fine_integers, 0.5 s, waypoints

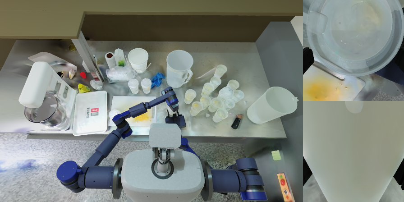R 505 -112 45, 98 17 -9, 17 -98 0, 67. L 498 -85 165, 9 -14 -99, -84 -55 0, 80. Camera -3 37 1286, 43 2 -90, 2 -100 -1
50490,-11150,4539,-22249,-1975,-20421,6671,49762,-8492,16535,26819,-14519,2322,8005

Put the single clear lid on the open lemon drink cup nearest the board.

50488,-11151,4540,-22232,-1985,-20415,6421,49990,-8795,16075,26828,-14448,2347,7711
